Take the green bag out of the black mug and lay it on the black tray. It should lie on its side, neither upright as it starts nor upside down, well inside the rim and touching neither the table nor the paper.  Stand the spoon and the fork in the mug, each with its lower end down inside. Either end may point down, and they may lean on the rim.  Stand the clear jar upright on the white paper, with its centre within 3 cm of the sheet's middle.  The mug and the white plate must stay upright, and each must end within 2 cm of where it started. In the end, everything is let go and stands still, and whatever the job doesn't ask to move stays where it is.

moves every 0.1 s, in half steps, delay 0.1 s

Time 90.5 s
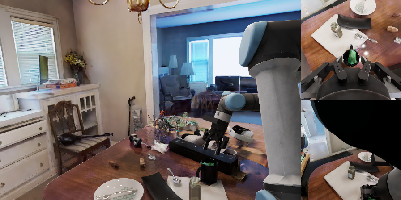C510 R567613479463591480453500588066

R505512503
R505512503
R505510503
R505508503
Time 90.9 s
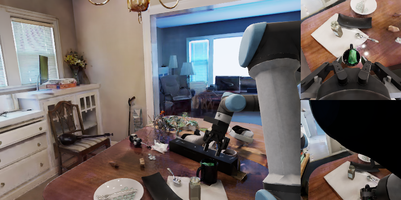C510 R568615479463591480452500588066

R504508505
R504508505502498501500
R504508505
R504508505
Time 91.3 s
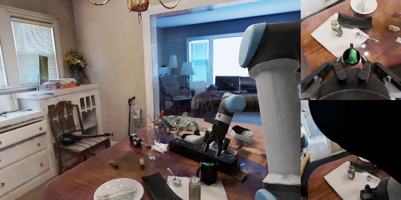C510 R568616479463590480452500588066

R505510503
R504510502
R504510500
R504510500
